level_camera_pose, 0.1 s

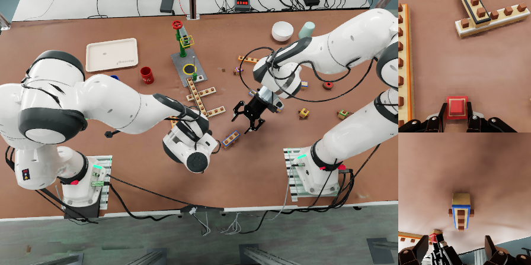R 177 942 427, -54 70 -47, 65 -1 -76, 81. L -19 1003 353, -1 88 48, 100 -1 4, 31. Camera 1030, -1 92 39, 100 1 0
R544735357446570453565499424081 L495751338499588548600499504031

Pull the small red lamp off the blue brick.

R544735357446570453565499424080 L495751338499588548600499504005
